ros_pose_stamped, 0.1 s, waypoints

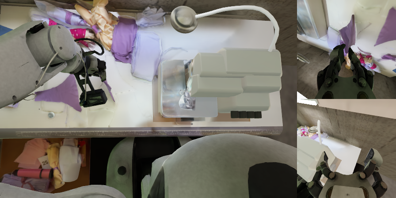R 354 -441 337, 88 39 -27, 40 -92 -1, 121. L 342 262 178, 0 -36 -93, -10 93 -35, 8. Camera 159 190 859, 13 -12 -98, -6 -99 11
right_pose: {position: {x: 0.3541, y: -0.4408, z: 0.3373}, orientation: {x: -0.781, y: -0.160, z: -0.591, w: 0.126}}
right_gripper: {position: 0.1206}
left_pose: {position: {x: 0.3417, y: 0.2619, z: 0.1783}, orientation: {x: 0.047, y: -0.982, z: 0.181, w: 0.007}}
left_gripper: {position: 0.0080}

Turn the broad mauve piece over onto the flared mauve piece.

left_pose: {position: {x: 0.3387, y: 0.2978, z: 0.1641}, orientation: {x: 0.051, y: -0.973, z: 0.223, w: 0.005}}
left_gripper: {position: 0.0000}
